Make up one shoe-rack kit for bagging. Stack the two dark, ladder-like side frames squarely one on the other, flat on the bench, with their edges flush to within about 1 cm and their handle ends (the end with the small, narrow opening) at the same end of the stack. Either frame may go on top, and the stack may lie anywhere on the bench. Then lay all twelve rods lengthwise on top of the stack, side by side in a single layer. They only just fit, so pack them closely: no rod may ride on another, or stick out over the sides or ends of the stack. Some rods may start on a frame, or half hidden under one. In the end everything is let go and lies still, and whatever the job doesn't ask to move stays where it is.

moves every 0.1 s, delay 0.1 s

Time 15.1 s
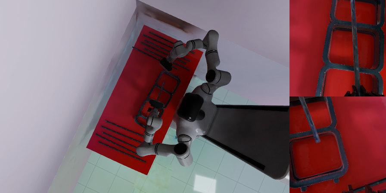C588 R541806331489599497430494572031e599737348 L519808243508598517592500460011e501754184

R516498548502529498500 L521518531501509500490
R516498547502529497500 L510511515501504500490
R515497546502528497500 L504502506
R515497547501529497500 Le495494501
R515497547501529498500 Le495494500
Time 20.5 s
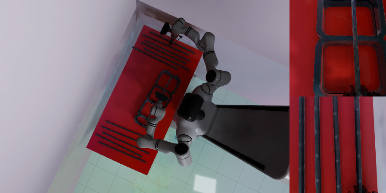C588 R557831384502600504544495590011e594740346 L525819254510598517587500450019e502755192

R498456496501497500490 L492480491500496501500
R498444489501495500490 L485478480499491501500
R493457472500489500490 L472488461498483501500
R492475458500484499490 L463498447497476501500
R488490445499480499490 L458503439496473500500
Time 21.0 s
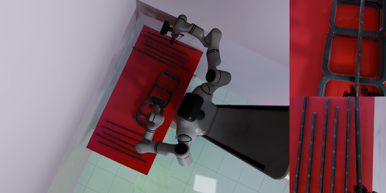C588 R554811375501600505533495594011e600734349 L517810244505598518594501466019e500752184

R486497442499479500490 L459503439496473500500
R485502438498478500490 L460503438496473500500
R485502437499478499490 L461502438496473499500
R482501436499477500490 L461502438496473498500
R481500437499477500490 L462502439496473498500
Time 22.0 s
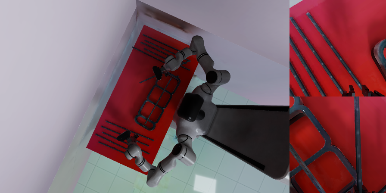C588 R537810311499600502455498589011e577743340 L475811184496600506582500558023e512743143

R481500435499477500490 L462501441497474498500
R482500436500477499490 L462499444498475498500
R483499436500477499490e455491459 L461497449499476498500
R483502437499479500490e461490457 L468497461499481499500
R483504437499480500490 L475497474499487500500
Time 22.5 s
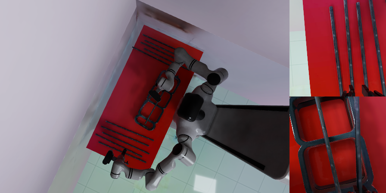C588 R527811279500600501424499565011e554743322 L457812154500600501547499588023e508736142

R487507451500486500490 L486498489499494500500
R491508463500491500490 L494497498
R496505483500495499490 L498498502
R500502494
R500501501
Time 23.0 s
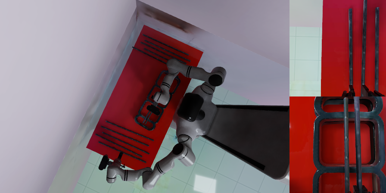C588 R522813260500600499413500549011e545742306 L452811149500600500539500592023e504733145

hold
hold
L498514502
L498528503
R500507502501501500490 L499541504
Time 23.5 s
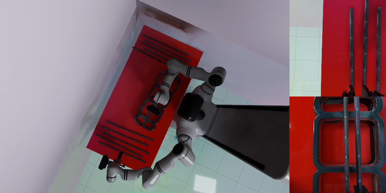C588 R522813260500600500413500549011e545742306 L452815149500600500539500592023e504735146

R499515503 L498547504
R499514502 L499536504
R499510501e500498505 L500523504
R501506500e499495505 L499512502
R500502501 L500507501
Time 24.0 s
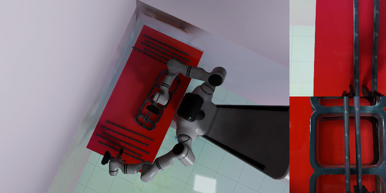C588 R522819260500600500413500550011e545743306 L451832150500600500539500592023e503741152

R500501500500501501514 L499502501501501501477
R500500500500501501507 L500501501500501501477
L501502499500500500488
L504503495500499499491
L502502497500500499490
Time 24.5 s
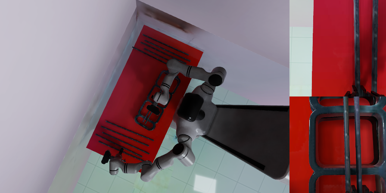C588 R523819260500600500414500550018e545742307 L451832151499600501540500592011e503741152

L502501499500500499490
R500494500 L502487499
R500487500 L502474499
R501479509499503500500 L505456502500502501490
R503475519500506500500 L512445506499505500490
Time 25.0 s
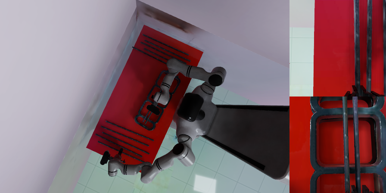C588 R523816261500600500414500551018e546741309 L451824153499600501541499591011e503739150

R507486543501514499500 L522460517499511499490
R510496559500520500500 L530479529500516499490
R512500569501524500500 L539494539501520499490
R512500567500523499500 L542501544500523499490
R513501567500523499500 L545504548500524498490e507521507
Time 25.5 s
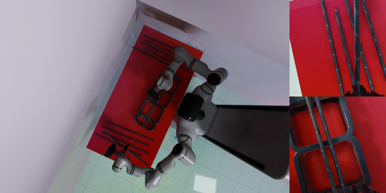C588 R527811285500600500434500575018e556740327 L463809168499600501565500576011e508738143

R513501567500523500500 L544503550501524498490e502519512
R513500566500523500500 L543503551501524499490
R513500566501523499500 L542502553500525499490
R513500566501524499505 L541500555501526499490
R513500566500524500505 L540499555501526500490e481503532
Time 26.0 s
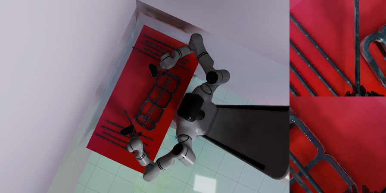C588 R533811319500600500470500595019e578737343 L486810194502600500591498541011e507746152

R514500566500523500500 L540500555501526500490e478500538
R514500566500523500500 L539499556501527500490
R513500564500523500500 L541499557501526499490
R513500564500523500500 L541499557501526499490
R512500563500523500500 L541499556501526500490e490492564
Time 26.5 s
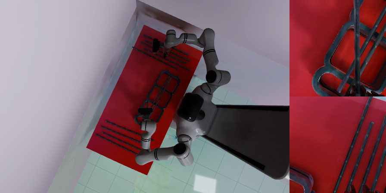C588 R539811354500600500511500599022e590733349 L507811222503600499600497496011e499748175

R511499561500522500500 L542499556501526500490e495487566
R507498547500517500500 L541500555501525500490
R503498535500513501500 L542503554500524499490
R499499517500506501500 L534505543500517499490
R498499504 L526506532501510500490
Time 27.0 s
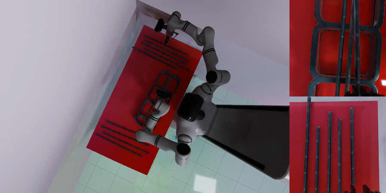C588 R545811379500600500541500591022e588729349 L528812248504600497590495456011e500745205

R498500499 L513504516501505500490
L506501505e499494505
Le497494502
hold
hold
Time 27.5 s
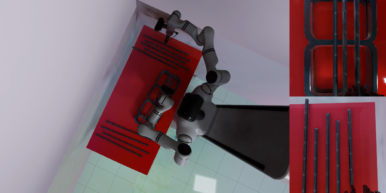C588 R544811379500600500542500591022e587729349 L532814254504600498587496450011e502744213

hold
R499514500
R498528500
R499541499 L500507501
R499547500 L500514501
R499535498 L500515499e498499498
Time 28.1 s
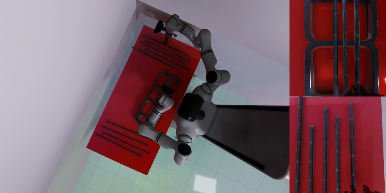C588 R544823380500600500542500591022e584733347 L532815255503600499586496449011e502744213

R498522497 L501512498e497497499
R498511500500499500496 L499506499
R500506500 L499503500
R498502500501500500478 L499502500500500500514
R499501500500500500480 L499501500500500500508
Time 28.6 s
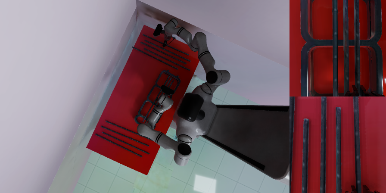C588 R543832379500600500541500591015e580738344 L533819255504600498586496450012e502744212

R500500500500500500489 L499501499499500500505
R501500500500501500489
R501500500500500500489
hold
R501486500 L501493500
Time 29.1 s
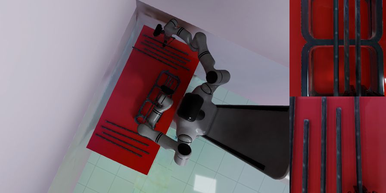C588 R543832379500600500541500591011e581737345 L532819255504600498586496450019e502743212

R501472500 L501487500
R498454496501497500490 L492481492501495501500
R498443488501495500490 L483478483501491501500e484487481
R494456472500488501490 L467488466501483500500e479495456
R493476459500483500490 L456498453501476500500
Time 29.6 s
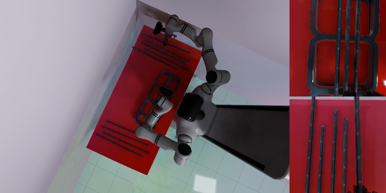C588 R541814374500600500535500594011e587731348 L528811250503600500590497457019e498740206

R490492445500479499490 L451502446500473500500
R488498439500477500490 L452502446501473500500
R487501435500476500490e490517493 L453502445501472500500
R487501435500476500490e482518490 L454502444501472500500e514501429
R484501433500475500490 L454502445501473500504e520500436
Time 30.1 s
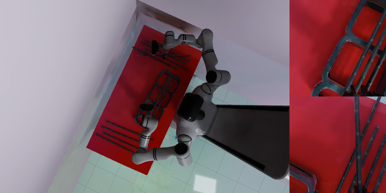C588 R536810344500600500497500600011e587734347 L504810225502600505600498501019e494739172

R485501433500475500490 L455503443500473500500
R484500433500475500490 L455503444500472500500
R484500434500475500490 L456503444500472500500
R483499433499475501490 L456502444501473500500
R484499432499475501490 L457502445501473501500
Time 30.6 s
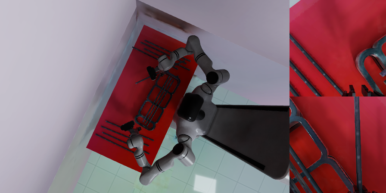C588 R528810310501600500454500589011e570739338 L480811199498600507588499547022e504736147

R484499432500475501490 L457502445500473501500e513499485
R484500432500475500490 L458502446500474501500e507500493
R485502434500477500490 L460502447500474500505
R485504434500478501490 L460502449500475501505
R489506447500484501490 L467500462500482502500
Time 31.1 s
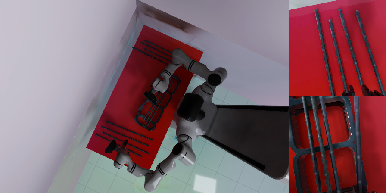C588 R520811277500600500421500561011e550740319 L457811171493600506557499582025e508734141

R493508460500490500490 L474498475500488502500
R496506481500495500490 L486498489500493501500
R499501493 L495498498
hold
hold
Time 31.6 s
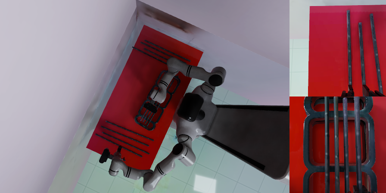C588 R518813263500600500414500550011e544740307 L449811162490599504543500590026e506733143

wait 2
R500507501 L498514500
R500515501 L497528501
R500515499 L498541502
R500511498 L497546503
R502506497 L500535503
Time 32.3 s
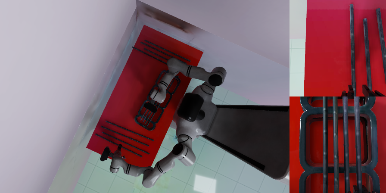C588 R517818264500600500414500550011e545742308 L447824162490599504543500590026e506737145

R505503496 L500522503
R506501496e498495501 L499511502500501500493
R506501496e497494502 L500506501500501500493
R501499498500500500514 L499503501500501500476
R500499499500500500507 L500501500500500500480
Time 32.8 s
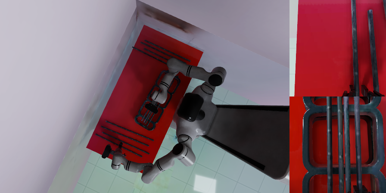C588 R520820262500600500414500550012e545741308 L447832163490599505543500590016e506742149

L500500500500500500490
L500501499500500500490
L500501499500500500490
hold
R500493499 L500485500
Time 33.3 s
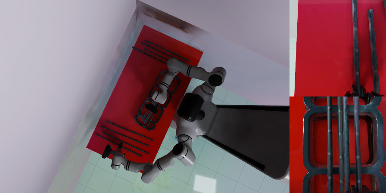C588 R520819262500600500414500550018e545741308 L447832163490599505543500590011e506741148

R500487499 L500471500
R502480510500504500500 L506454502499503500490
R505476520500508500500 L514444506499506499490
R510486542500516500500 L525460516500512499490
R515497558500522500500 L534481523499517499490
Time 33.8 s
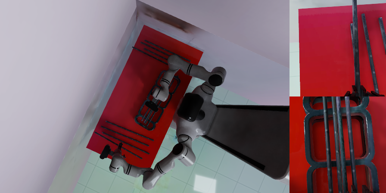C588 R521811267500600499419500558018e547738314 L450812169490599506551500586011e506735144

R518501568501526499500 L546496533500521498490e513512493
R518501567501527500500 L549501538500524499490e511517497
R518501568501527500500 L553505542500525498490
R519501568500526499500 L552504543500526498490
R519501568500526499504 L552503544500526499490
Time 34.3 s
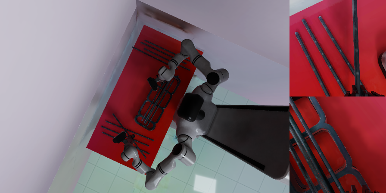C588 R530811300500600500453500588018e566739336 L473809189495599510583499556011e509739143

R520501567501527500500 L550501547500527499490
R520501567501527500505e546498517 L548500549500527499490
R520501567500527499500e541498512 L548499550501527500490
R521502567500527499500 L548499550501528500490e483518547
R520501565500526499500 L548500549500528499490e483516557
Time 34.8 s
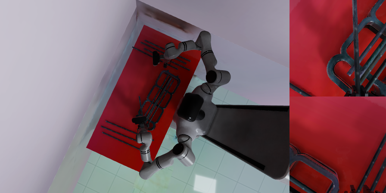C588 R539811335499600500500500600023e589737347 L500810213502599510599497511011e503745156

R520500563500525499500 L549500551500528499490
R518500560500525500500 L550499551501528500490
R514500546500519500500 L549501550501527500490
R510500533500513500500 L549503549500526499490
R504500516500507500500 L539505539500519500490
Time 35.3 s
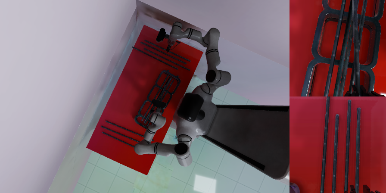C588 R548811363500600500539500592023e597733349 L525811238508599507593495463011e498750187

R501500505 L530507530500512500490
L515504515500505500490
L505500505
hold
hold
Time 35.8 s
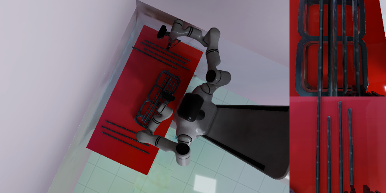C588 R548811366500600500543500590023e597733349 L535813248509599506586495450011e502751202

L500508500
L501515500
R499514500 L502514499
R498528501 L501511498
R499541500 L499507500
R499547500 L498504501e496495498
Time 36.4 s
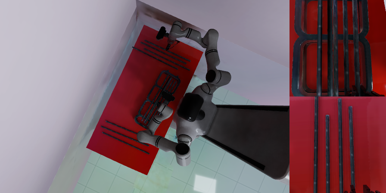C588 R547818367500600500543500590023e597736348 L535818248508599506586496449011e502752200

R500536498 L497502501e495493498
R500523498 L495500501
R500512500500499500495 L495500502
R501506499500499500495 L495500503
R500503500500500500478 L497500502500500500514
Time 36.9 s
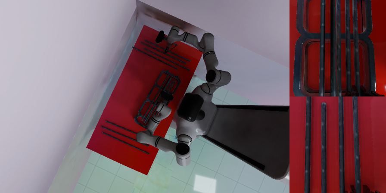C588 R547832367500600500543500590021e594742345 L534819249509599506586495450011e501751200

R501502500500500500480 L499500500500500500508
R500500500500500500489 L500499500500500500505
R500500500500500500489
R500500499500499500489
R501500499
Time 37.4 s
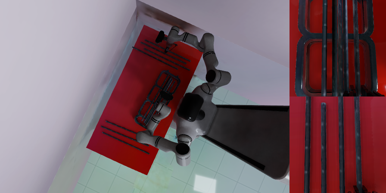C588 R547832367500600500543500590011e595742345 L533819249509599506586495450019e501750200

R501486500 L500493500
R501471500 L500487500
R497452495501497500490 L492482492500496500500
R495441487501494500490 L485479484501491500500
R490457473500487501490 L471489467501481500500
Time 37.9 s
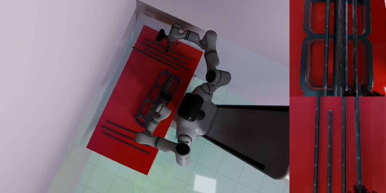C588 R547818364500600500540500592011e596738347 L532813248509599508588496453019e500748197

R488478461500482500490 L462499453501474500500
R485493447500477499490 L455503445500470500500
R480498439500473500490 L455503444501469500500
R479500434500472500490e470516489 L455503442501468500500
R478500434500472500490e464517485 L457503442501468500500
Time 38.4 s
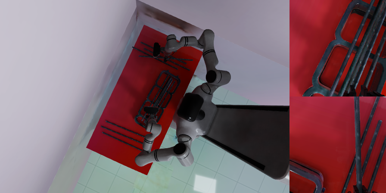C588 R539810339500600500503500600011e589736347 L511810225502599515600498498019e500747167

R478501432499471500490 L457503442500469500505e535496442
R478500432499471501490 L458503442500469500505e537497453
R478500433500471501490 L459503442500469500500
R478500433500471500490 L460503442500469500500
R478499432500471500490 L460503443501469501500
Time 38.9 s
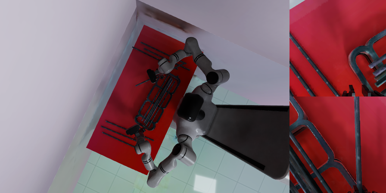C588 R528810305500600500453500588011e568741336 L487810198492598516586499552023e515744141

R479499432500472500490 L460503444501470501500
R479501433500473500490 L463503447500472501500
R479503434500474501490 L465502451499473501500
R485507447499481501490 L474502462499480500500e502502500
R490509460499488500490 L481501473500486501500e500504502
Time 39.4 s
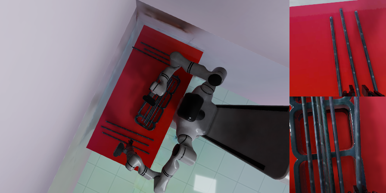C588 R517811272500600500418500557011e547739315 L466811172483598510550500587023e522741134

R495506482501495500490 L492501489501493500500
R498501493 L498501497
hold
hold
hold
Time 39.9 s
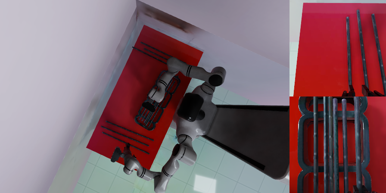C588 R515813265499600500414499550011e544739307 L463811168481598509541500591023e522743135

R501507501 L499514500
R501515500 L498528501
R501515500 L499540501
R500511499 L499546500
R502506498 L501536499
R505503497 L503523499
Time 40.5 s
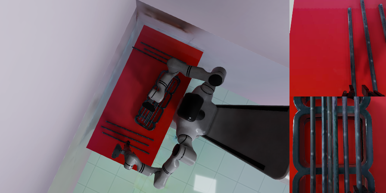C588 R515819265499600501414499551011e545742307 L461827169481598509542500591023e524749138

R506501496e499496503 L502513498
R506501497e498495503 L503508497
R502499498499500500514 L503504496499500500477
R500499500499500500507 L503503496499500500477
L503503496499500499489
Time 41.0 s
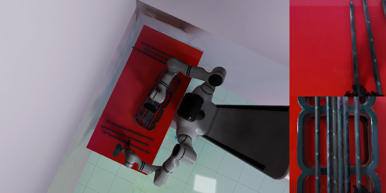C588 R517820264500600500414500551016e545741308 L461831169481598509542500591012e524751140

L503502496499499499490
L503502496499499499491
L503503496499500499491
R500494500 L503489496
R500488500 L503476496
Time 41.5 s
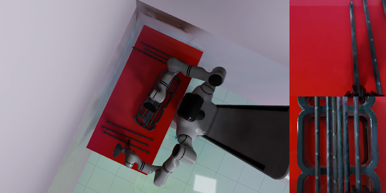C588 R517819264500600500414500550018e545741309 L461831169482598509542500591011e524751139

R502480508501503500500 L503456502500502501491
R503475515501506500500 L507444506500504500491
R507484536501515500500 L516458515500510500491e497488494
R511496553500523500500 L523475524500516501491e500498498
R514501564501526499500 L533490535501521499491
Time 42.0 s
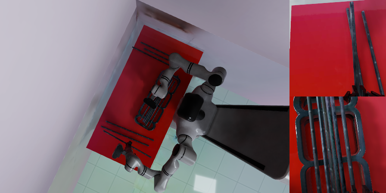C588 R519811273499600499423500563018e548738316 L467811173482598511552500585011e522744136

R514501565501527499500 L537498536501523499491
R515501566501527500500 L543502541501526499491
R516500566501527500500 L546502543500527499491
R516500566500528499504 L547502545500528498491
R517501565500528499500 L543500548501529499491
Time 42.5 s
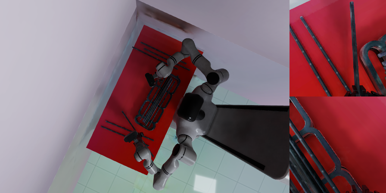C588 R526811305500600500461500592018e567739337 L488810194491598517585498553011e521747139

R517501565501528500505 L543499549501529499491e479516530
R517501565501528500500e536499515 L543499550501529500491e476517538
R516501565500528499500e531498511 L544499550502529500491
R518501564500528499500 L544498549501529499491
R515500559501526500500 L544498550501530499491
